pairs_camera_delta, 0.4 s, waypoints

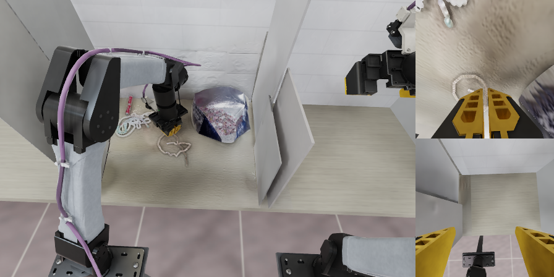R 335 -95 424, 3 15 99, 100 5 -3, 93. L -120 -23 717, -2 61 79, 73 -53 42, 3. Camera 583, 2 -61 -79

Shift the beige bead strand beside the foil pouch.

R: position x=+0 y=+0 z=+0 | L: position x=+11 y=+4 z=+10 rotation rx=-0.8 ry=+4.2 rz=+5.3 grip=-3
